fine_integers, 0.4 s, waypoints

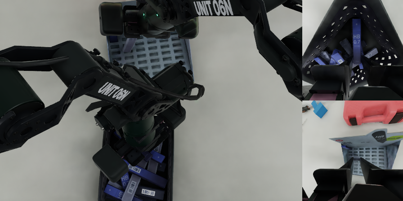R 453 -4 132, 38 29 -88, 14 -96 -26, 17. L 221 -12 39, -11 -7 -99, 68 -74 -2, 18. Camera -13 -13 838, 40 -2 -92, -2 -100 1
45297,-411,13203,-27904,-1182,-5833,1716,22116,-1186,3911,28977,11294,-2051,1778

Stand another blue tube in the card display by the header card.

45301,-525,12649,-27900,-1092,-5860,0,22116,-1186,3911,28977,11294,-2051,0
